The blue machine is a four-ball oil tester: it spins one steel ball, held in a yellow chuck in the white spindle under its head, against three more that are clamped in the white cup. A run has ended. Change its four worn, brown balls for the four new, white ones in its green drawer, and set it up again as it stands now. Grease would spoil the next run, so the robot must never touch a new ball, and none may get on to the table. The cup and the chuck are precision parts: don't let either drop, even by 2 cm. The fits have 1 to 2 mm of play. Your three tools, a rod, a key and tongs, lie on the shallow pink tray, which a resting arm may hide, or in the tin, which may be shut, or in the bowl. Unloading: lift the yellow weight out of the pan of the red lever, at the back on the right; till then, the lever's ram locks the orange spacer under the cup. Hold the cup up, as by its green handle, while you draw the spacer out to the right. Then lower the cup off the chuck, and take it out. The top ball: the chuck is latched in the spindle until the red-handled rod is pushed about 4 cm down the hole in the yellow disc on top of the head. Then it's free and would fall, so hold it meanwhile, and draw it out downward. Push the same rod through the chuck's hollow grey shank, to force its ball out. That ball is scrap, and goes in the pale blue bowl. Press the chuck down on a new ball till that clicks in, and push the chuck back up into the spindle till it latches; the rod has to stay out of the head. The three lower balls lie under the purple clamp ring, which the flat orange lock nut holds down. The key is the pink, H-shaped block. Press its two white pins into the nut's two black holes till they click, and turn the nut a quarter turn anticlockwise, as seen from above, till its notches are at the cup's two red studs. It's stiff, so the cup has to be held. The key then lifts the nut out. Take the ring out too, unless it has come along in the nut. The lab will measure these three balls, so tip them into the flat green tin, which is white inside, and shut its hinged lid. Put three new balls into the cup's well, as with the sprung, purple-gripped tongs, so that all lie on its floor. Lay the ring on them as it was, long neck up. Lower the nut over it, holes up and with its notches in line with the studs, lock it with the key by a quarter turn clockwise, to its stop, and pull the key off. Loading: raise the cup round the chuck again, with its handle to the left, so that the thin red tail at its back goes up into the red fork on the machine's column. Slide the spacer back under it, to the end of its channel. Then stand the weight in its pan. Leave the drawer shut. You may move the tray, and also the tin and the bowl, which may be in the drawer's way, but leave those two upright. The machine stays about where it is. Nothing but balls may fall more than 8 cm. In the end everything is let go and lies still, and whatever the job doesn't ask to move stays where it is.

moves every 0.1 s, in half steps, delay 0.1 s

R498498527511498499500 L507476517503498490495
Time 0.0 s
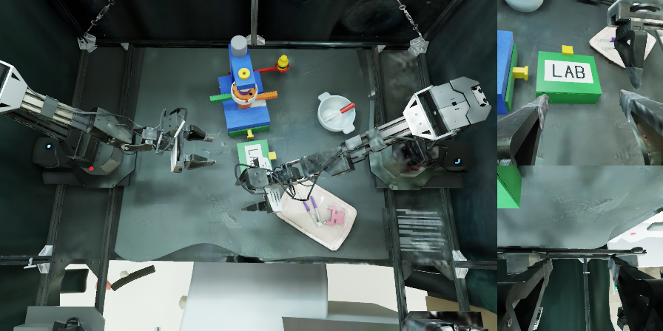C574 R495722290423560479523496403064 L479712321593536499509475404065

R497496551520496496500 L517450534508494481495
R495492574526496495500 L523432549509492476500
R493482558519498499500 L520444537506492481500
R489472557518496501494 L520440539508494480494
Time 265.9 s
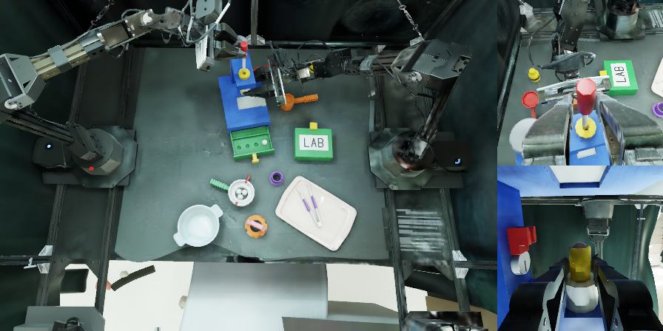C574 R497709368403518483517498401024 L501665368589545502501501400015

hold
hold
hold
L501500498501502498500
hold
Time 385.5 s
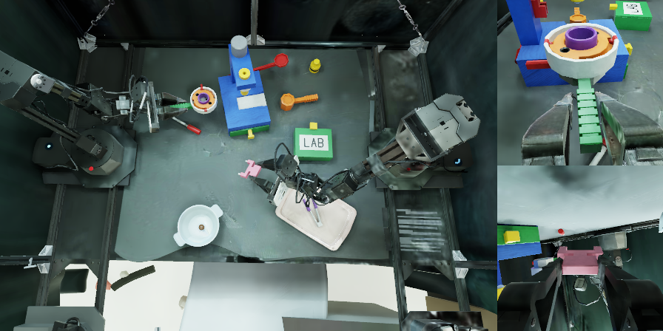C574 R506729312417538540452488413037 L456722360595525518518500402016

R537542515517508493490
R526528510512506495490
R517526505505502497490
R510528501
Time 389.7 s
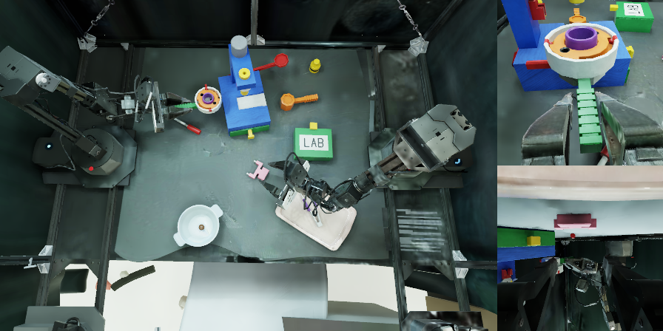C574 R513731311419538545450498413051 L460722360595525518518500402016

R487464550493500496500 L520504504
R480470561494496492500 L521502506
R471462577495496490500 L525502506
R481474557495500494500 L518502503
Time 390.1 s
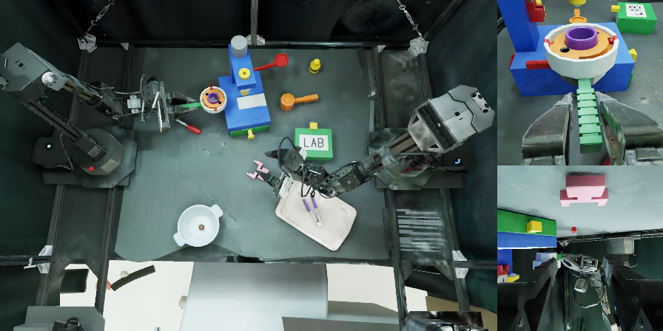C574 R510725318420543542452498412051 L464723361595525518519500402016

R481470555497498497500 L518502503
R478462558499492496500 L519502506
R477454577499492496500 L524502503501502498490
R484464560 L518500501
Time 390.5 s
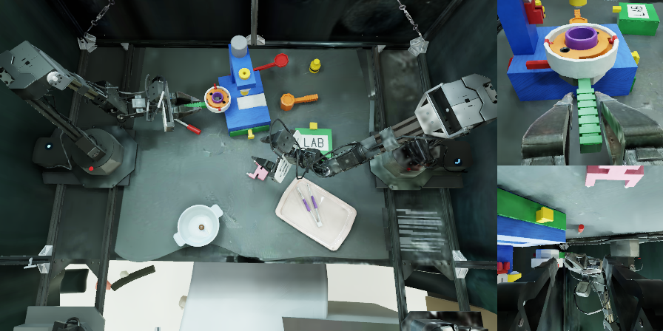C574 R506720330421548539456500410051 L467724362595525518518500402016

R489468557501494498494 L516500503
R494468563504490495494 L518500503
R496460584506490493500 L521498506
R497468564503496497500 L516498503
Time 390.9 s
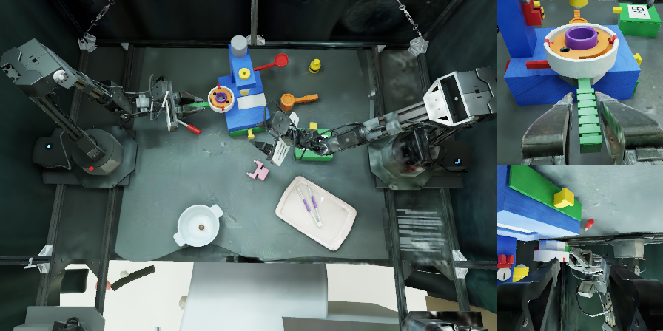C574 R506717338421550536460503408046 L469724362595525518518500402016

R503474559504494495500 L514498502
R510476566504490493500 L515500505
R516474584505488491500 L518502503
R511478566504494495500 L516500503
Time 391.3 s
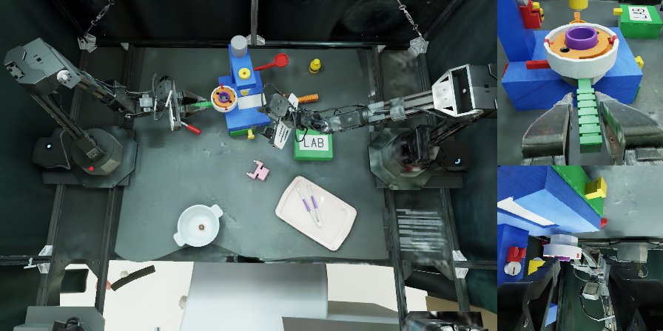C574 R507715351422554532467509406046 L472725363595524517518500402016

R520486558504492493500 L516500503
R528490561505488491500 L516500501
R538492576506488487500 L518500501
R528492561504494493500 L514500502
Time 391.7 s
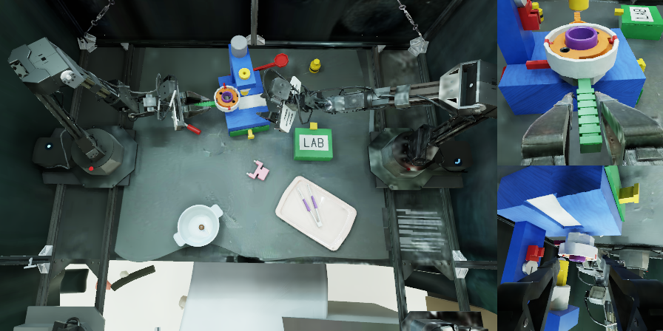C574 R512715361424559529475514404046 L474725363595524517518500402016

R534498552503492490495 L516498503
R541502550503488489495 L516500503
R554508564502488486500 L520498504
R539502549498494493500 L514498502
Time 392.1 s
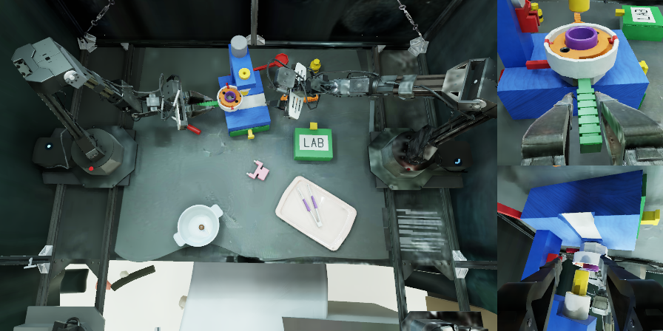C574 R518717369427564525485520403042 L476726363595524517518500402016

R545508539496494493500 L508498500
R552516535497490489500 L506496500
R566524543496488486500 L506496502
R553520533495494490500 L504498499
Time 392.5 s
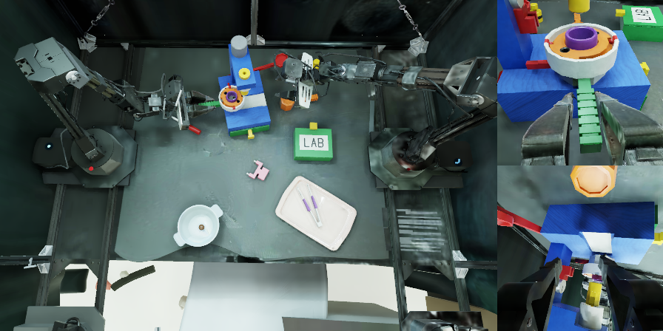C574 R526719376430569519493521402042 L477726364595525517518500402016

R557524519491494489500 L504496501
R566534511489490486500 L504498499
R578540517488488484500
R560528516491494489500
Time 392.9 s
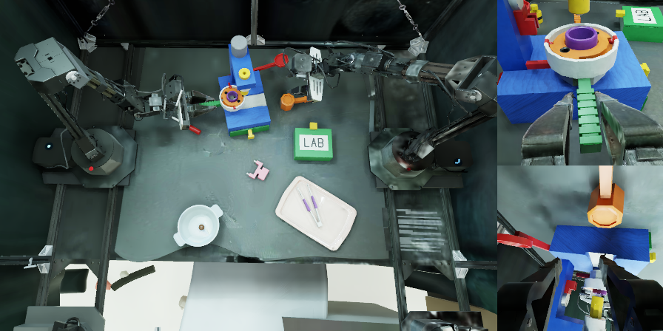C574 R536723380434574513501518402042 L477726364595524517518500402016

R561532506488492490500
R568540495484490489500
R578546496481490488500
R561534498484494491500
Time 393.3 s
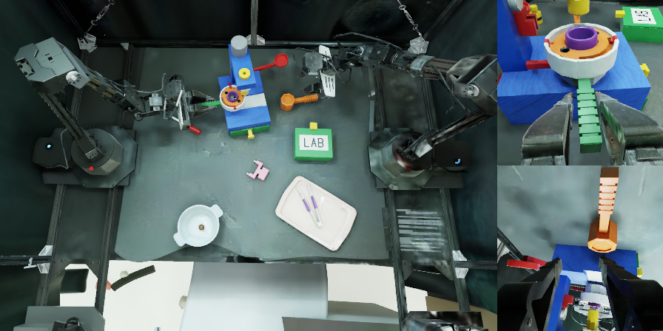C574 R546728381438579505509513401042 L478725364595524517518500402016

R549528490485494495500
R544524484484494497500
R543524484484496497500
R540522485484498497500
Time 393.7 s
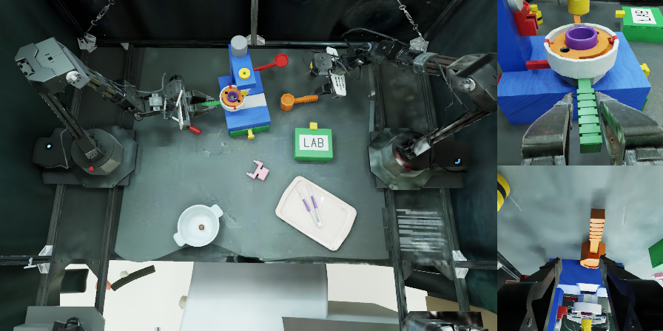C574 R552731381440580498514508401042 L478725364595524517518500402016

R531520486487500496500
R527516487488500498500
R524516489490500499500
R524514489490500499500
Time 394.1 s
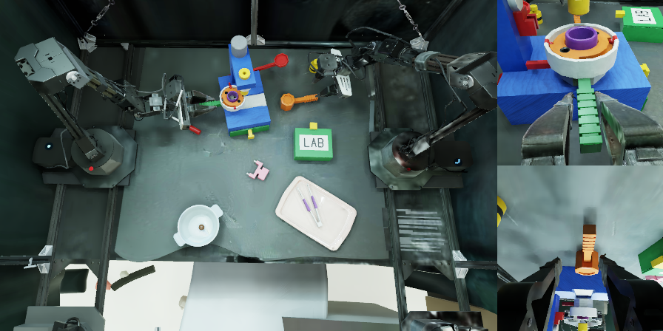C574 R557733380442581493517504401042 L478725364595524517518500402016

R524514489488500498500
R522514488488500498500
R518512489490500499500
R512508489492502500500
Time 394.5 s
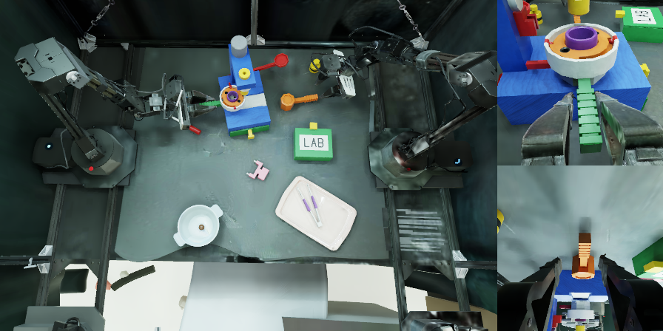C574 R559734379442581491518501402042 L478725364595524517518500402016

R509508492494502500500
R507506492494502500500
R507506492494504500500
R507506492494504500500
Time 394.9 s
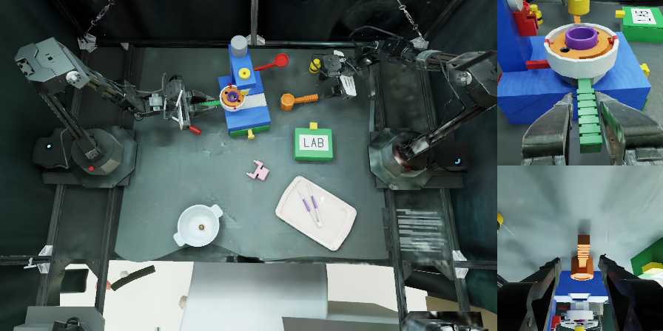C574 R560734379443581490519501402042 L478725364595524517518500402016

R506504495
R503502497
hold
hold
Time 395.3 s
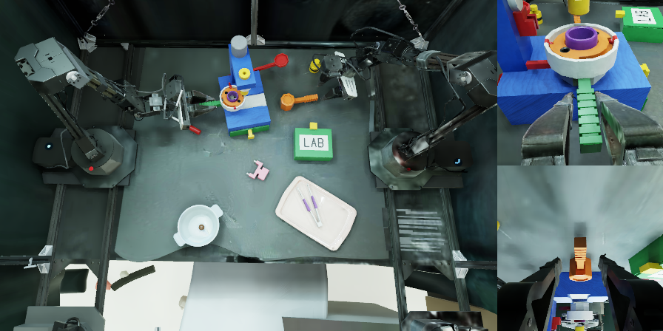C574 R561735378442581489517499402042 L478725364595524517518500402016

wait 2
R494512498 L504500501
R486520498 L510502501
R481526494 L518502503
R475526493 L522500503
R476524491 L522500504
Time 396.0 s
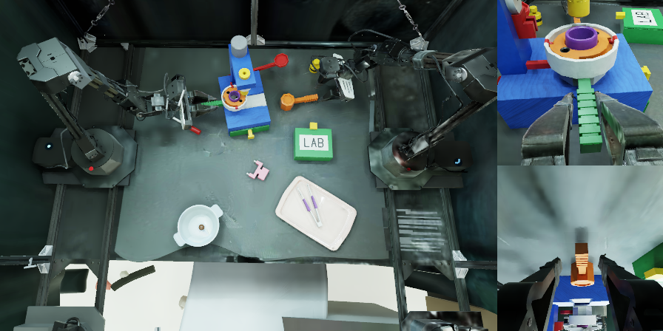C574 R559739378442581489515498401042 L480725364596524517518500402016

R478520491 L524500505
R481516494 L524500505
R483514493 L521500506
R487510494 L515502505
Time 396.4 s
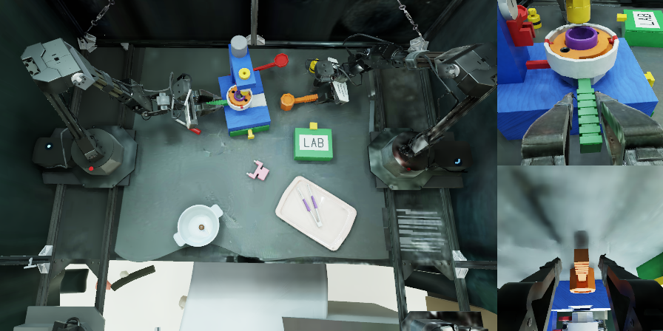C574 R556742378442581489515498401042 L484725365596524517517501402016

R490504493 L515502505
R493500494 L517500505
R495498496 L514496502
R495500496 L508492502
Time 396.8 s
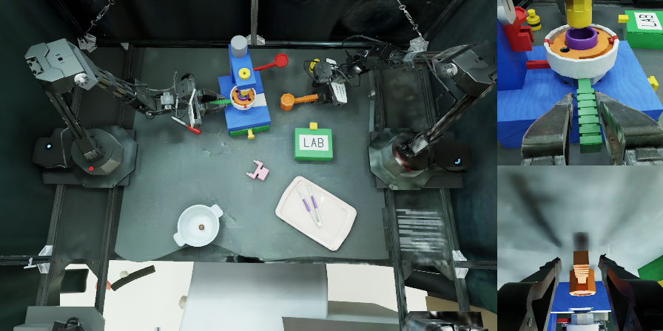C574 R556743377442581489515498401042 L486726365596524517517501402016

R495498496 L503494503
R495498496 L503492503
R496498499 L502492501
L504490501
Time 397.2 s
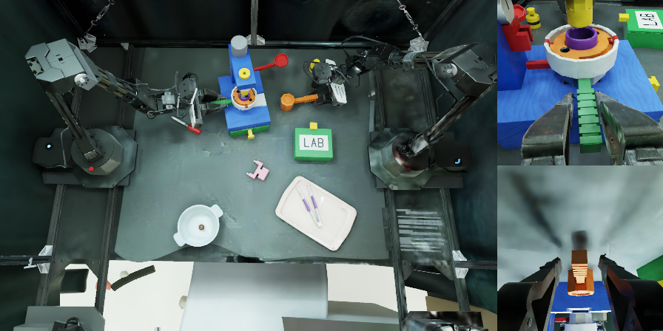C574 R555743377442581489516498401042 L486726365595525517518501402016

L502492501
L502492501
L502494501
L502496501
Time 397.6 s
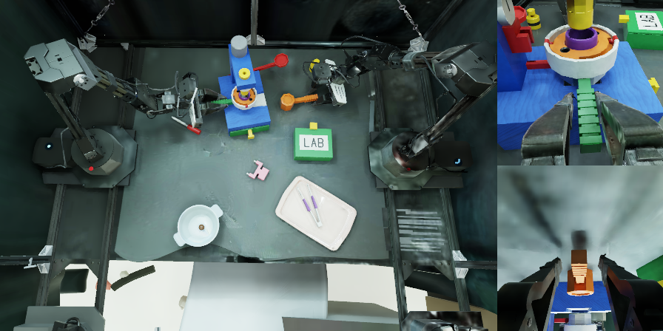C574 R555743377442581489517498401042 L487725365595525517518500402016

hold
hold
hold
R500500500500500500460
R499500502502500501460
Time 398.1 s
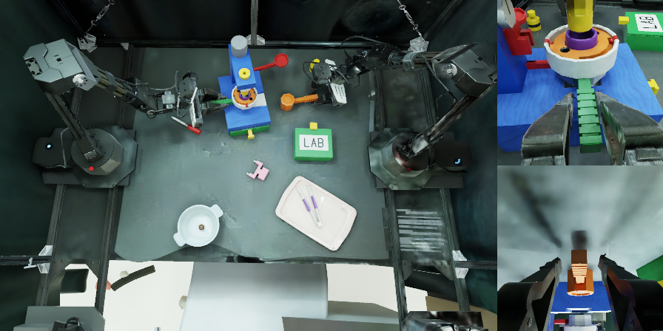C574 R555743377442581489517498401027 L487725365595524517518501402016

R499500502502500501473
R499500502500500500485
R501500498500500500485
R500500500500500500485
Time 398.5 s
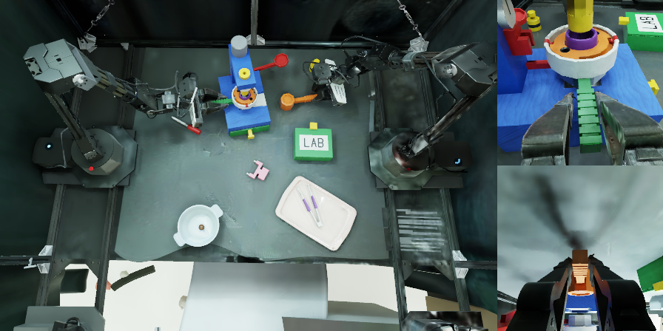C574 R555743377442581489517499401016 L487725365595524517518500402016

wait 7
L500500500
L499498502
L501496502
L499496502
L499496502
L500494500
L499494502
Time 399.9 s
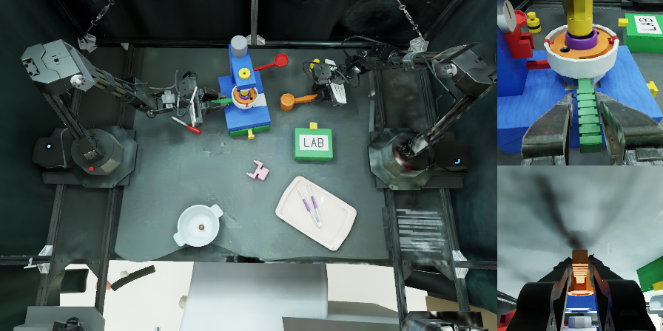C574 R555743377442581489517499401016 L487724365596524517518501402016

L499496502
L499496502
L499494502
L499492502
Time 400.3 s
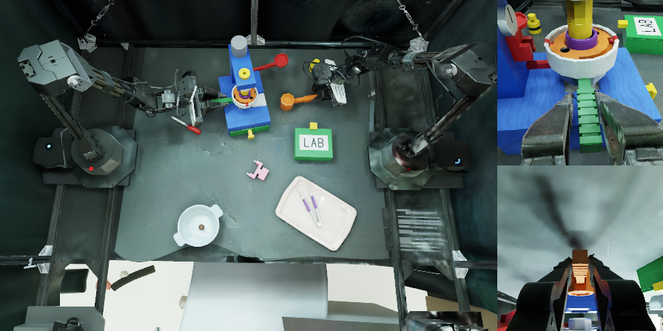C574 R555743377442581489517499401016 L487723365596524517517500402016

L499492502
hold
hold
hold
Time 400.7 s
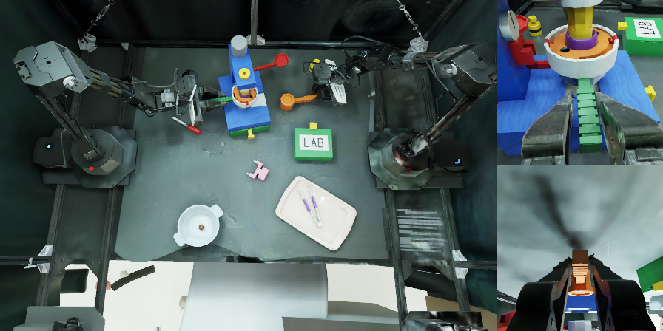C574 R555743377442581489517499401016 L487722365596524517518501402016

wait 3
R499474502 L502500501500496500490
R501448502
R499430504 L502496499501496498490
R495422511 L501492498501498496490
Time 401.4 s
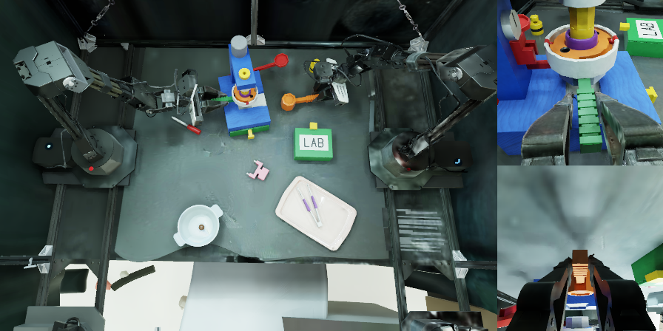C574 R556737375443581487517497402016 L487722365595524519519500402016

R480424517 L500492500502498494490
R471432519 L500490500502500494490
R466442517 L500494500
R473458513 L498498501
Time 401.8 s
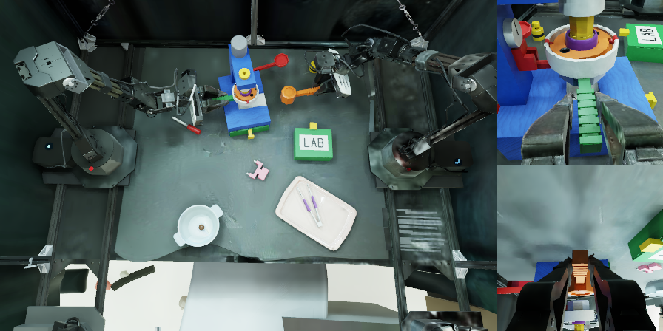C574 R553727376443581487517497402016 L488720365596521519519500402016

R471470512504498501490 L499498498
R467478511 L499494498
R466482509502500499490 L498494499
R474488509 L499494498
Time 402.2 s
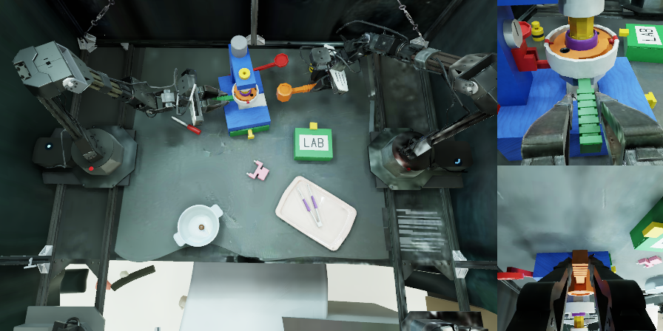C574 R549724376444582487518497402016 L487720365596522519519500402016

R478494510 L498494499
R478498510 L499492498
R476498510502502499490 L499490498
R474498509 L498492499
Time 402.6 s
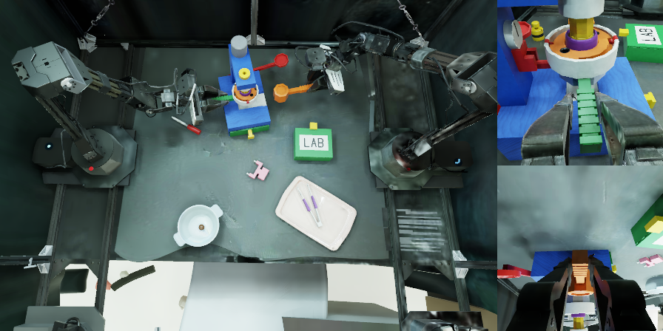C574 R548724376445583487519497402016 L487720365596522519519500402016

R480498511 L499488498
R486496511 L498486499
R488494511 L501486498
R488492511 L500488500
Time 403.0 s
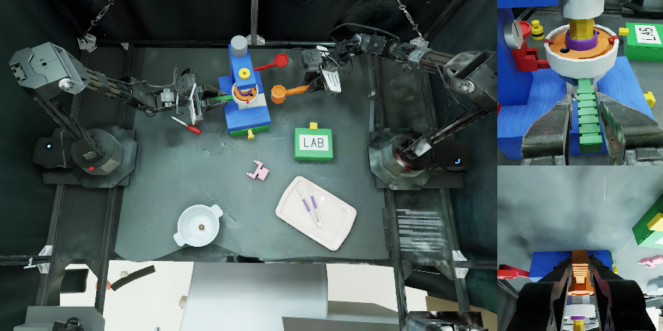C574 R546725375447583487519497402016 L487719365596522519519500402016

R490494512 L500490500
R490492514 L501490498
R493496508 L501490498
R494496505 L500492500
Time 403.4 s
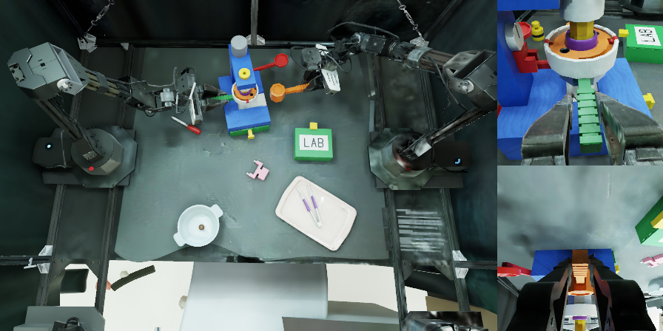C574 R545724376446583488518498402016 L487719365596522519519500402016

L500492500
L500494500
L500494500
hold
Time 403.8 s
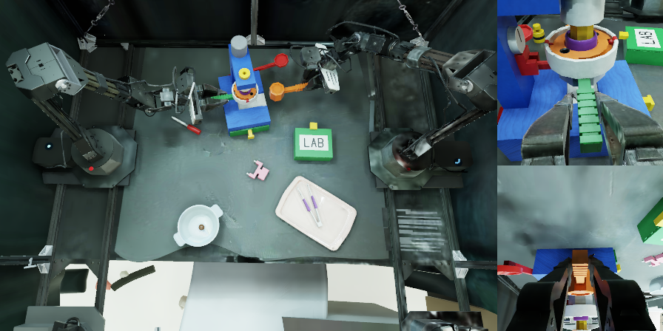C574 R545724377446583488518498402016 L487718365596521519519500402016

hold
hold
R492502498
R482504497
R478506496
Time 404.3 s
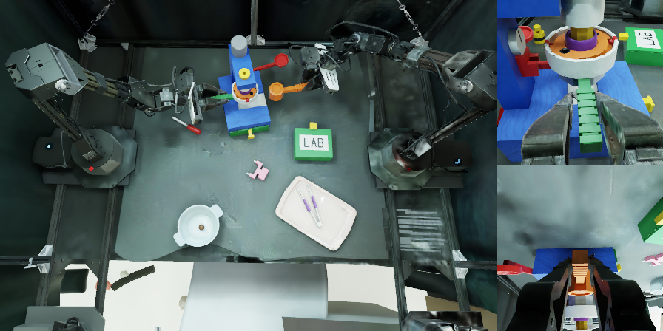C574 R543724376446583488518498402016 L487718365596521519519500402016

R475506494
R478506496
R480508496499498502490
R486510498
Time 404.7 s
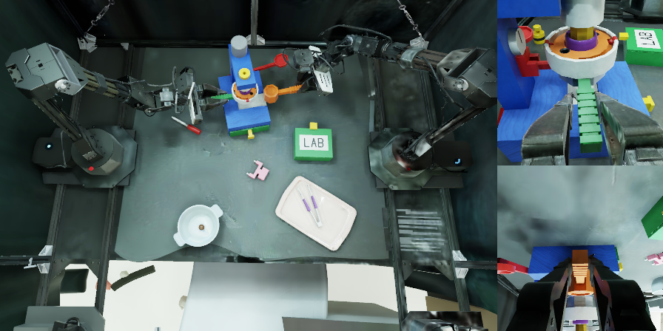C574 R539725375445583488518497402016 L487718365596521519519500402016

R490510499
R492510500
R492510500
R485506495
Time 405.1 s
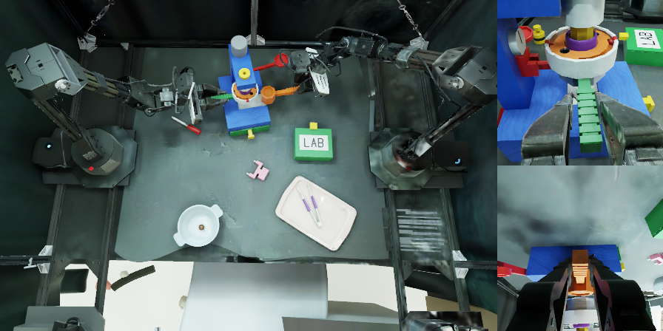C574 R538727375445583487518497402016 L487718365596521519519500402016

R480502498
R478500496
R480502496
R486500498
